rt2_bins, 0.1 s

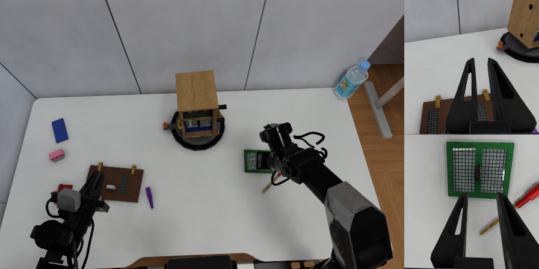R 348 -220 83, 39 5 -92, -6 -99 -8, 31. L 290 257 181, 96 -28 -9, -28 -96 0, 16. Camera 72 -12 879, 42 -1 -91, -5 -100 -1

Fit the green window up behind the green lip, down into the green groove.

0 129 129 125 126 135 128 171 128 128 128 128 128 128 214
